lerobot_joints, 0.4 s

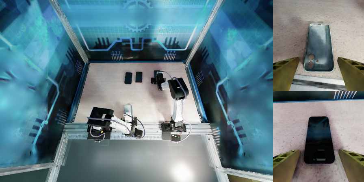R joints 14 120 58 21 13 10, 494 -222 13, 77 -4 -64, -4 -100 1, 92. L joints -100 105 47 -48 -45 -113, 76 70 23, 73 7 -68, 10 -99 1, 89. Camera -191 -5 972, 50 1 -87, 0 -100 -1
{"right_j1.pos": 14.3, "right_j2.pos": 119.8, "right_j3.pos": 58.1, "right_j4.pos": 20.7, "right_j5.pos": 13.3, "right_j6.pos": 10.4, "right_grip.pos": 99, "left_j1.pos": -100.1, "left_j2.pos": 104.6, "left_j3.pos": 47.4, "left_j4.pos": -48.3, "left_j5.pos": -44.7, "left_j6.pos": -113.2, "left_grip.pos": 96}

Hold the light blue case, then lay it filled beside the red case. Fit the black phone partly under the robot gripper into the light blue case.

{"right_j1.pos": 14.3, "right_j2.pos": 121.0, "right_j3.pos": 57.4, "right_j4.pos": 19.4, "right_j5.pos": 13.0, "right_j6.pos": 10.7, "right_grip.pos": 100, "left_j1.pos": -99.1, "left_j2.pos": 106.3, "left_j3.pos": 45.3, "left_j4.pos": -44.0, "left_j5.pos": -45.2, "left_j6.pos": -111.2, "left_grip.pos": 97}
